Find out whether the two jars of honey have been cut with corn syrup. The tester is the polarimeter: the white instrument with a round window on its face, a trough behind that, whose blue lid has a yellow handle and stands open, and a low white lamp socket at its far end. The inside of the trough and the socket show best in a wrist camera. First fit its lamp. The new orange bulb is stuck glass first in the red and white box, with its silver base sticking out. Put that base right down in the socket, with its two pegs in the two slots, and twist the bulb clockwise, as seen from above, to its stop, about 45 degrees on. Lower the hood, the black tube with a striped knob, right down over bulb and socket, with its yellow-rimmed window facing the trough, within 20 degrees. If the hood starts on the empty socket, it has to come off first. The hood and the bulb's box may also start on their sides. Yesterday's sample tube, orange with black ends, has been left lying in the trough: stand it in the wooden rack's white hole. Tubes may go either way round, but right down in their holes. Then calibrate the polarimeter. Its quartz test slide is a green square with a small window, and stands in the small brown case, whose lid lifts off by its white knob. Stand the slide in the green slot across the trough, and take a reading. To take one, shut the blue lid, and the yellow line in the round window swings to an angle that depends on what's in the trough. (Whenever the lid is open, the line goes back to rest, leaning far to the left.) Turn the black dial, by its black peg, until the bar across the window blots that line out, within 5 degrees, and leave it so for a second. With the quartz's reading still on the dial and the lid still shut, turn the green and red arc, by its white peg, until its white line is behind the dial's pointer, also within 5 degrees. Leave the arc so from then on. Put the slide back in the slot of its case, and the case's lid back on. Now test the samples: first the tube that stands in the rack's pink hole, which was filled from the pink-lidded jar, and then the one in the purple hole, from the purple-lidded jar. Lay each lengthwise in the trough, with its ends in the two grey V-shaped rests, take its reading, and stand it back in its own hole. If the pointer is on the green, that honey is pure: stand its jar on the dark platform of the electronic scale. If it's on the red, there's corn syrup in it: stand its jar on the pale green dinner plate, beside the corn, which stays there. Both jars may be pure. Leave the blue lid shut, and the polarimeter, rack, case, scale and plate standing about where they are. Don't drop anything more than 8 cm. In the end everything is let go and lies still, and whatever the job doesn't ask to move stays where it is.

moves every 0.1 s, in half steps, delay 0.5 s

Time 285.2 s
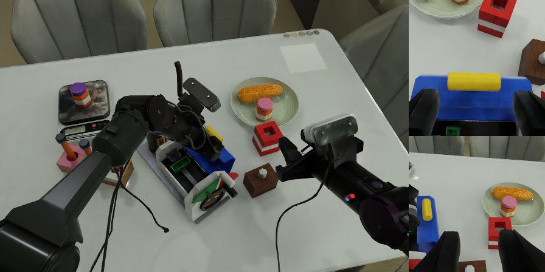C555 R541628340466544583593501538031 L503651356547580537562499422059

L499496508
L499496506504502501476
L499496506504502501476
L502498502502502502488
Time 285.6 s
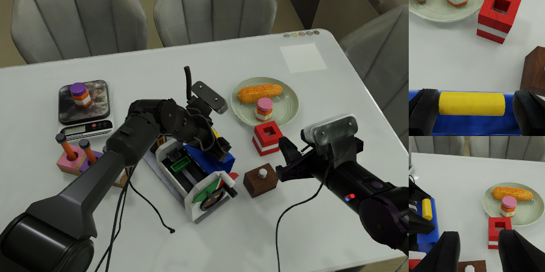C555 R541628340466544583593501538031 L506654358548580537563498422059

L502498500502502502489
L502498500502502500489
L502498500502502500489
L491494493
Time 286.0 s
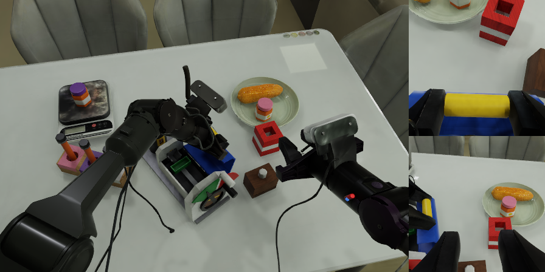C555 R541628340466544583593501538031 L506654359548579538563499423048

L482490485
L455488464
L432488447
L417506434
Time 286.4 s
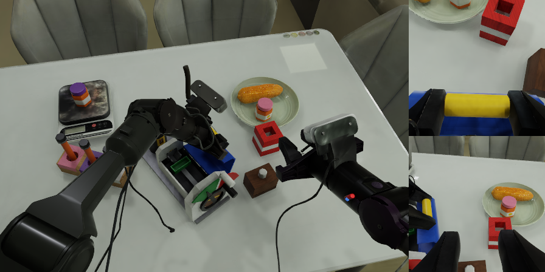C555 R541628340466544583593501538031 L506654359548579538563499423048

L412526429499502504490
L415556434
L421578439
L439590452
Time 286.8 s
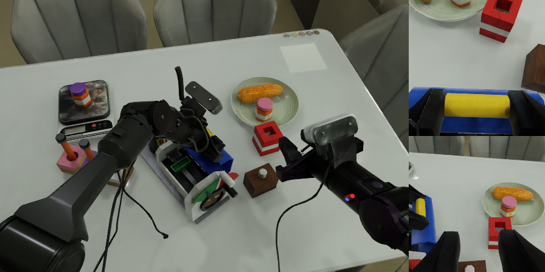C555 R541628340466544583593501538031 L502653356549578539563499423048

L455596464
L473578478
L488560488499502504490
L495536493
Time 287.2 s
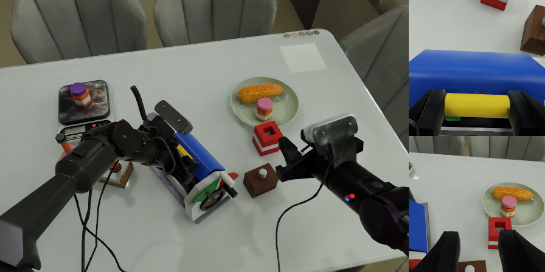C555 R541628340466544583593501538031 L488656345549578539563499423048

L499520496
L500512498
L503510496
L500510498
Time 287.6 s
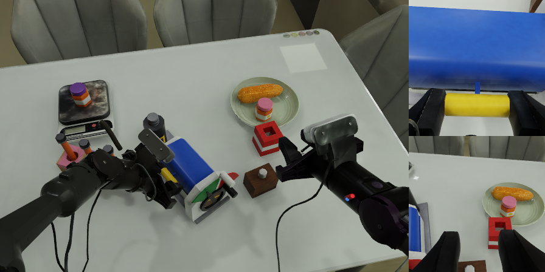C555 R541628340466544583593501538031 L481668339549578539563499423048

L500510498
L502508498
L502508498
L500508498500502502515
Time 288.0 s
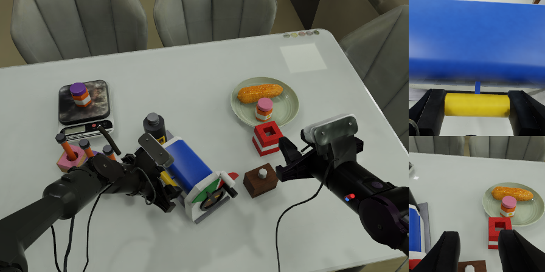C555 R541628340466544583593501538031 L480670339548579539564499423048

L502508498500502502515
L501508496496502499510
L499508492492498497500
L499506492492498497500
L499502494494498497500
L494492489494498497500
L486482486
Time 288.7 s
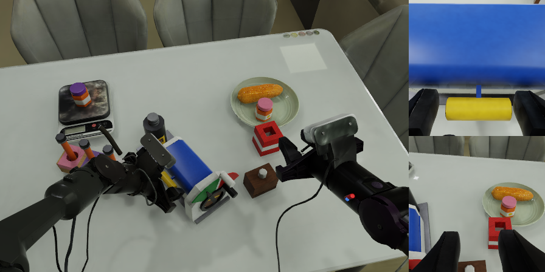C555 R541628340466544583593501538031 L481670340547579540562503421061

L473462478
L462444470
L458428459
L457420451
